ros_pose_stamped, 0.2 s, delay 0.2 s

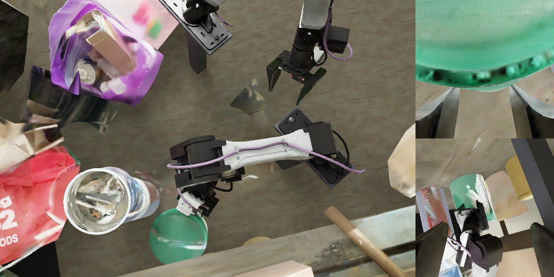R -81 72 268, 40 37 -84, -24 92 30, 87. L 339 151 137, 80 32 -51, 33 -94 -7, 54. Camera 288 155 1320, -10 -12 -99, -76 65 0
right_pose: {position: {x: -0.0811, y: 0.0718, z: 0.2679}, orientation: {x: -0.085, y: 0.955, z: 0.175, w: 0.224}}
right_gripper: {position: 0.0866}
left_pose: {position: {x: 0.3389, y: 0.1511, z: 0.1370}, orientation: {x: -0.859, y: -0.130, z: -0.482, w: 0.115}}
left_gripper: {position: 0.0539}

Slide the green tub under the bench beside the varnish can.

right_pose: {position: {x: -0.0811, y: 0.0719, z: 0.2679}, orientation: {x: -0.085, y: 0.955, z: 0.175, w: 0.223}}
right_gripper: {position: 0.0870}
left_pose: {position: {x: 0.4020, y: 0.1501, z: 0.1610}, orientation: {x: -0.824, y: -0.154, z: -0.540, w: 0.075}}
left_gripper: {position: 0.0527}
